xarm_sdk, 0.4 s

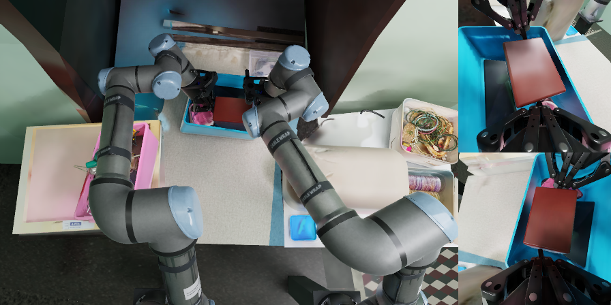R 666 -25 136, -16 26 -95, 99 9 -14, 0. L 692 127 106, -32 -45 -83, -91 40 13, 0. Camera 273 63 1207, 23 0 -97, 1 -100 0
right.set_servo_cartesian([666.4, -24.7, 136.2, -171.5, -15.5, 93.2])
right.set_gripper_position(2)
left.set_servo_cartesian([692.4, 127.1, 106.4, 171.4, -32.6, -109.3])
left.set_gripper_position(0)

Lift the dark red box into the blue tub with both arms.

right.set_servo_cartesian([665.7, -20.3, 126.7, -171.5, -15.8, 93.4])
right.set_gripper_position(0)
left.set_servo_cartesian([691.9, 124.5, 96.8, 171.3, -33.0, -109.4])
